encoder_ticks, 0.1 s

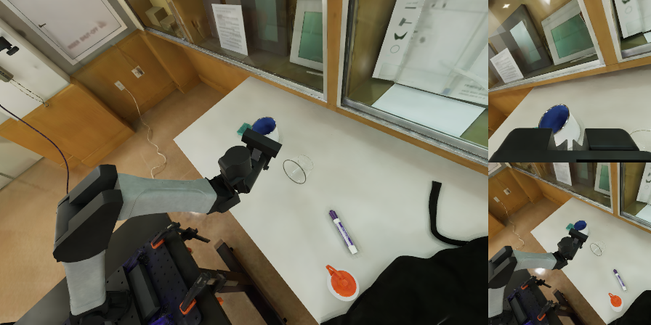R joints -8 137 79 45 -30 20, 599 19 145, 90 39 -19, 27 -86 -44, 6. Camera 409 -328 617, 17 60 -79, 70 -64 -33
1961,3605,2942,2564,1704,2276,6

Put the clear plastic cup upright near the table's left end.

1947,3615,2919,2607,1705,2269,46
